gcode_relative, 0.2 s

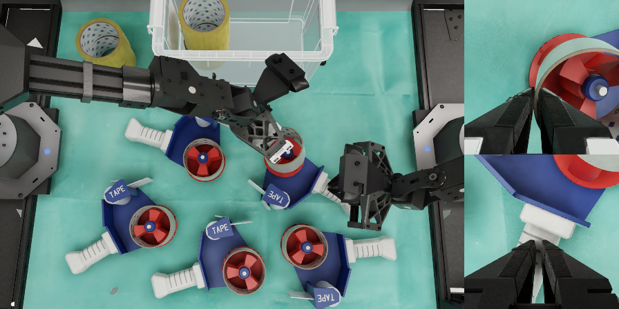R -76 -190 46, 6 51 -86, 99 -13 0, 0. L 27 -70 50, -3 -47 -88, -78 -54 32, 2. Camera -133 3 687, 19 1 -98, 1 -100 -1

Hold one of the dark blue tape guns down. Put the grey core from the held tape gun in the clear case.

T1 G91 G1 X1.6 Y-1.1 Z-1.6
T2 G91 G1 X-0.3 Y-0.2 Z1.9 A-0.2 B-0.4 C0.2 S0.0
